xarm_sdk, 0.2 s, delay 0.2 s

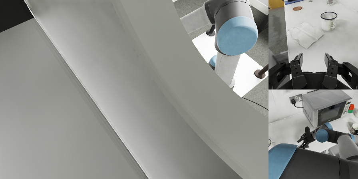R 500 -47 130, 21 80 -56, 94 -31 -10, 50. Camera 741 184 1037, -28 -37 -89, -80 60 0
arm.set_servo_cartesian([500.3, -46.8, 129.9, -169.9, -55.5, 63.2])
arm.set_gripper_position(495)

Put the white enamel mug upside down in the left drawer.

arm.set_servo_cartesian([596.6, 32.6, 119.6, -173.3, -65.8, 80.7])
arm.set_gripper_position(497)
